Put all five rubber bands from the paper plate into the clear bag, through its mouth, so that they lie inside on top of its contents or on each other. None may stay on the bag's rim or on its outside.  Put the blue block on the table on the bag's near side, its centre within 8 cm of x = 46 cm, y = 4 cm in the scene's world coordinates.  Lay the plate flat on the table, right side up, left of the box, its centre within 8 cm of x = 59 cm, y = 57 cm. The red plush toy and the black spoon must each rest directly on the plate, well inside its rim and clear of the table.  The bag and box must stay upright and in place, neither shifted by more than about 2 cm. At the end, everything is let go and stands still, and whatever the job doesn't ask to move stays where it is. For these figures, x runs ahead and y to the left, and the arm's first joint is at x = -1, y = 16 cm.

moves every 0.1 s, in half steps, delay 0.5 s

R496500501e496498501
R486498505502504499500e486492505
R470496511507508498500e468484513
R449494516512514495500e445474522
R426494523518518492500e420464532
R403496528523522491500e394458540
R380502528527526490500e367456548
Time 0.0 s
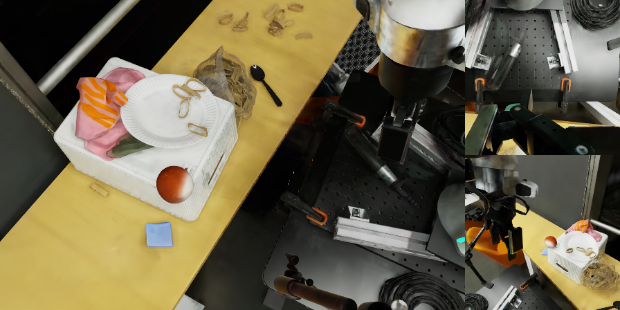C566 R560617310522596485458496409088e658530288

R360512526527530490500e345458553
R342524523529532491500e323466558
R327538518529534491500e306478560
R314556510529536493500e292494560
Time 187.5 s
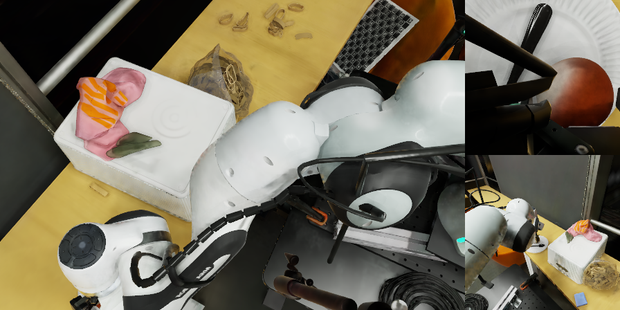C566 R433727264485598488432480430088e543607301

R537372517
R537388515
R535428507
R529460499497500495500
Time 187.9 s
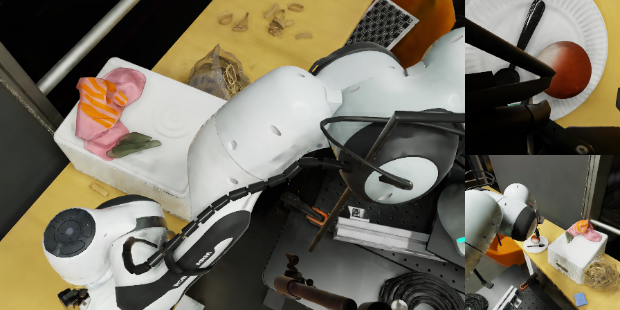C566 R432710267483598488432479430088e544592305

R524484494495500495500
R516494492495500495500
R511494490495500497500
R506492491495500497500
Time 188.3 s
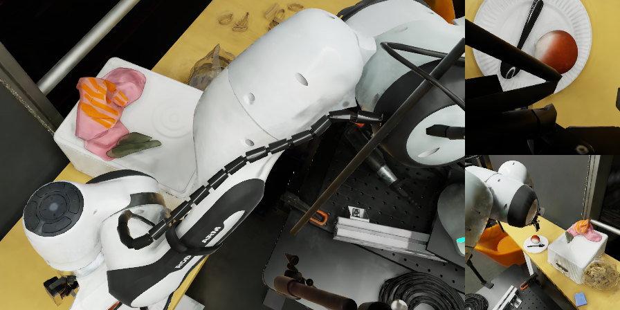C566 R434691270482598489432479429088e547577309

R504490493
R503490497
R502494499
R502496500
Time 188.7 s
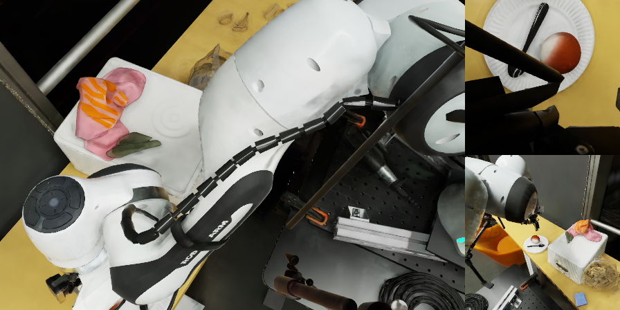C566 R436689271483598489432481429088e549573310

hold
hold
hold
hold
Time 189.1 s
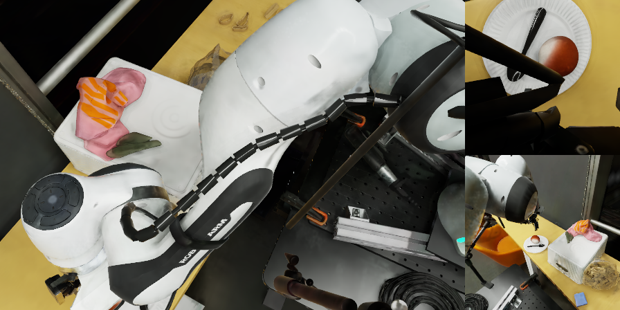C566 R437688270484598487431480431088e549573310

hold
hold
hold
hold
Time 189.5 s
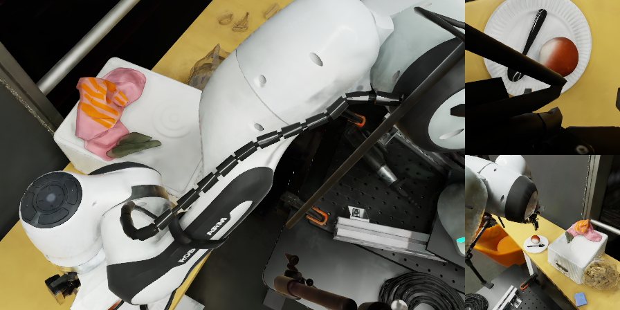C566 R437688270485598487432480430088e549573310

hold
hold
hold
hold
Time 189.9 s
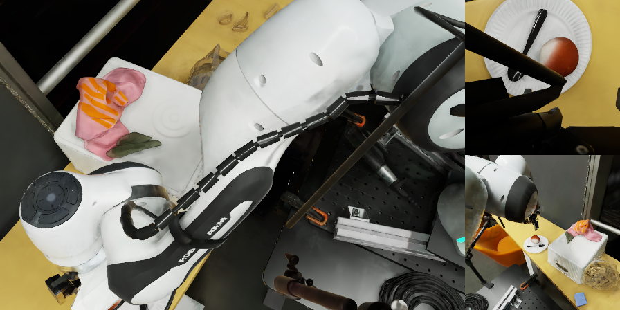C566 R437688270485598487432480429088e549573310

hold
hold
hold
hold
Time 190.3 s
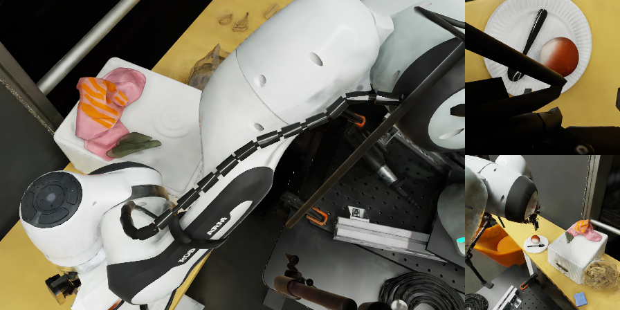C566 R437688270485598487432480429088e549573310

done
